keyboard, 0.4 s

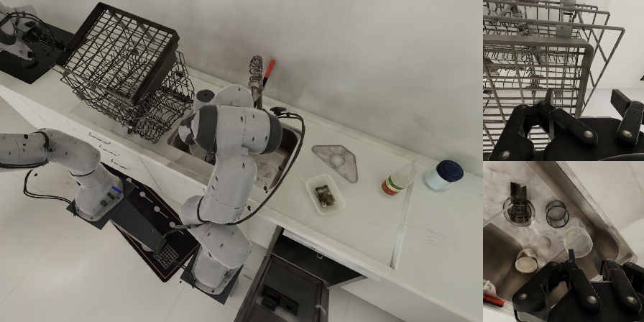R -190 1059 751, -17 98 14, -94 -12 -30, 36. L -765 732 982, 22 87 44, -88 -2 47, 89. Camera 1370, 0 86 51, 100 0 0

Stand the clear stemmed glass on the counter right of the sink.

R> a8 f43 w30 k1 e3 l7 x1
